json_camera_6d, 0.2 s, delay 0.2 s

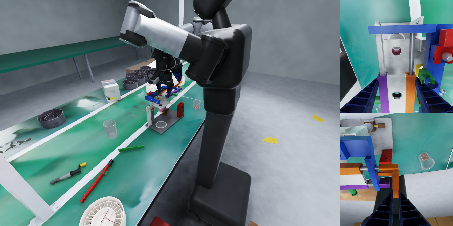R 64 -215 1007, 23 89 38, 62 -44 65, 12. L -36 -112 922, -5 86 50, -79 -35 51, 64. Camera 644, 0 -83 -56
{"right": {"position": [0.064, -0.215, 1.007], "rotation": [-0.752, -0.085, 0.654, 0.617, -0.439, 0.653], "gripper": 0.012}, "left": {"position": [-0.036, -0.112, 0.922], "rotation": [-0.614, 0.368, -0.698, -0.787, -0.345, 0.510], "gripper": 0.064}}

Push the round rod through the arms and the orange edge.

{"right": {"position": [0.058, -0.210, 1.000], "rotation": [-0.751, -0.095, 0.654, 0.622, -0.435, 0.651], "gripper": 0.000}, "left": {"position": [-0.036, -0.112, 0.922], "rotation": [-0.615, 0.367, -0.698, -0.787, -0.345, 0.511], "gripper": 0.023}}
